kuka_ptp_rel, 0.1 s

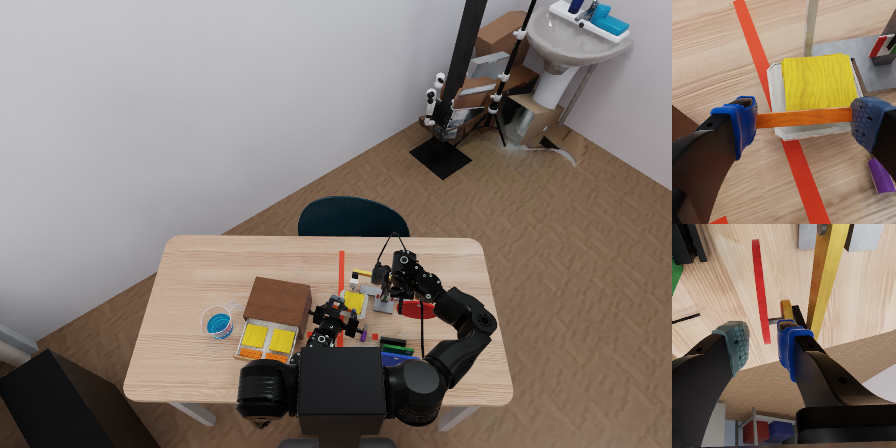R joints 76 47 -77 90 64 37 -87, 317 -182 231, 10 -22 -97, 97 -19 14, 21. L joints -8 -11 43 84 -13 20 18, 317 -4 112, 80 -27 -53, -35 -94 -5, 62. Camera -180 -2 1279, 57 1 -82, 1 -100 -1

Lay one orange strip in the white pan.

R: GRIP(21.6)
L: PTP_REL {A1 -0.56, A2 0.79, A3 0.18, A4 -1.48, A5 0.07, A6 -0.18, A7 -0.76}
L: GRIP(51.1)
